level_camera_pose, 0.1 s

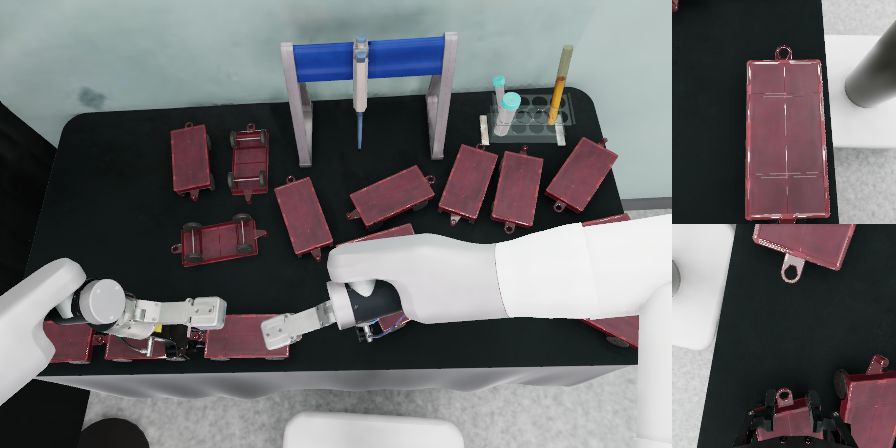R -21 810 181, -7 99 13, -27 -15 95, 31. L -308 846 155, 31 95 0, 1 0 -100, 18. Camera 886, -6 92 40, 100 7 0
R495703295493599513473485595031 L423712289531595500501500400018

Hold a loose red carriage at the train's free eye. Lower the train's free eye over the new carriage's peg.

R496702295497598519469481593032 L423712289531595500501500400000
